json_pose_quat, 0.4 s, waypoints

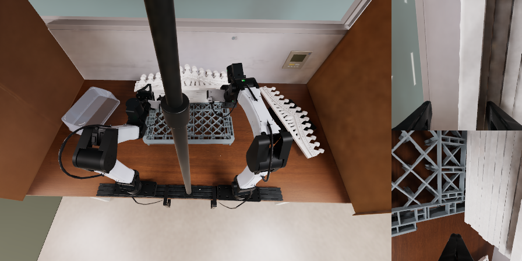R 398 -159 241, 49 16 -86, 86 8 50, 0. L 442 209 249, 100 -9 1, 1 -3 -100, 45. Camera -145 -47 863, 50 2 -86, 5 -100 0
{"right": {"position": [0.398, -0.159, 0.241], "rotation": [0.134, 0.637, 0.724, 0.230], "gripper": 0.000}, "left": {"position": [0.442, 0.209, 0.249], "rotation": [0.474, -0.482, 0.512, -0.530], "gripper": 0.045}}

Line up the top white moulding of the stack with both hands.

{"left": {"position": [0.409, 0.205, 0.241], "rotation": [0.435, -0.518, 0.551, -0.489], "gripper": 0.039}}
